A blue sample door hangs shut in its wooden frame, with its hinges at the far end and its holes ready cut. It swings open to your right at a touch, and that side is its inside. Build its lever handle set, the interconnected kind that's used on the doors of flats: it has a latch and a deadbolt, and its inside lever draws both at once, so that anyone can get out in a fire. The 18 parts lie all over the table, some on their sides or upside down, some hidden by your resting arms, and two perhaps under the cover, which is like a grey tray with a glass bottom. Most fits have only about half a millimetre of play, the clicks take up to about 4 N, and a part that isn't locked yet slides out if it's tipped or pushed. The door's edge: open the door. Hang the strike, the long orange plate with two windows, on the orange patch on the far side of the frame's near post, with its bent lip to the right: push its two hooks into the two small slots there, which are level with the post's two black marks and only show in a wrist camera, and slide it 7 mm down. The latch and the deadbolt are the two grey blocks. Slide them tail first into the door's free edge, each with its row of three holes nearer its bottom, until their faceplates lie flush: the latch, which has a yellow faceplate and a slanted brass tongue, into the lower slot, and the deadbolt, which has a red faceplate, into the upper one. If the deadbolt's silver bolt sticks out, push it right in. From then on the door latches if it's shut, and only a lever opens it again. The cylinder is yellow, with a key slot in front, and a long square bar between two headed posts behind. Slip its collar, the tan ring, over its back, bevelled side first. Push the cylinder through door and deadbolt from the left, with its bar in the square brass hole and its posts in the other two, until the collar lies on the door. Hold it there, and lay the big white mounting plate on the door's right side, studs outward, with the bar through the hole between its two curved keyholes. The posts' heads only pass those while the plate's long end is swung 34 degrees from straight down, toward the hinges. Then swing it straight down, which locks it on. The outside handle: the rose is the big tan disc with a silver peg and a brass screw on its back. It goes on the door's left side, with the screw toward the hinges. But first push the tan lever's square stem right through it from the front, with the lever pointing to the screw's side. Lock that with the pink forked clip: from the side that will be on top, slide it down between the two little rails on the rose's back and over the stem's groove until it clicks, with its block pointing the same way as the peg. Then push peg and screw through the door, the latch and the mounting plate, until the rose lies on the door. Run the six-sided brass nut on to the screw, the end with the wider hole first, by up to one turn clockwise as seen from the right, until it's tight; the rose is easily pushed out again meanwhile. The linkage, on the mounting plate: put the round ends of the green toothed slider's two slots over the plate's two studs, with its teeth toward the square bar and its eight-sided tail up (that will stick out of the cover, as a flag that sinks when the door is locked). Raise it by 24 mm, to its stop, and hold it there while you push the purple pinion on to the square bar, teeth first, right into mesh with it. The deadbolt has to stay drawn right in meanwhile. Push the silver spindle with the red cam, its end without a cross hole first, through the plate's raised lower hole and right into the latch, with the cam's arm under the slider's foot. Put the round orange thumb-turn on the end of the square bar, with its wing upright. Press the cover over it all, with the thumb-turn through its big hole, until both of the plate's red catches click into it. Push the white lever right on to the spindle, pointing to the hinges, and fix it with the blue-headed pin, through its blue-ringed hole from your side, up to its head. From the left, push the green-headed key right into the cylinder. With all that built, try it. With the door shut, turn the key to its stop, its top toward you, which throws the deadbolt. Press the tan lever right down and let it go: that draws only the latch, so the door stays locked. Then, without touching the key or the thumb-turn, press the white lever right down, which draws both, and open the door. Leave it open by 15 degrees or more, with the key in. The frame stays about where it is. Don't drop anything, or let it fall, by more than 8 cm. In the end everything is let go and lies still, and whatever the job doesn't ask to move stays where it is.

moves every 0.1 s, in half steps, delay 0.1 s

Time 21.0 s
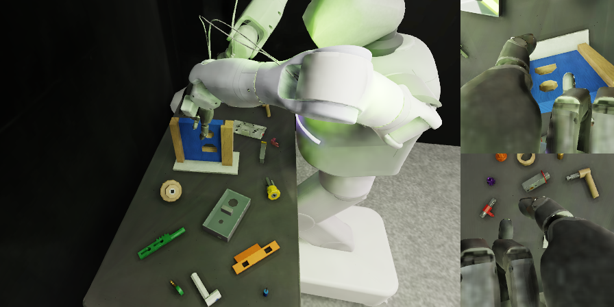C546 R495637496498549587586457527020e559543502 L472640409472592473457513589056e541560347

L500508525505504497500
L499508529507504496500
L499508529507504496500
L499508527507504498500
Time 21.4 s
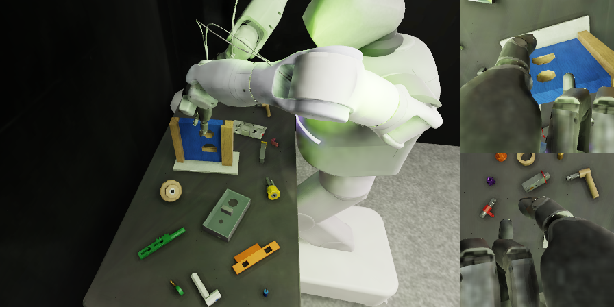C546 R495637496498549587586457527020e559543502 L471641415473594478460510591056e539561349

L499508527507504498500
L499508529507504496500
L499508529507504496500
L499508527507504498500
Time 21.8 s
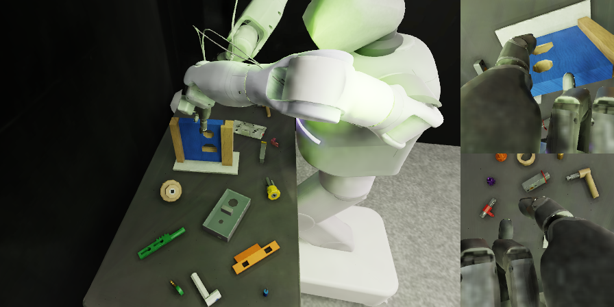C546 R495637496498549587586457527020e559543502 L471643421475595484462506592056e537564352

L500508525507504498500
L499508527507504496500e492504521
L499508527507504496500e492502521
L500506523505504497500
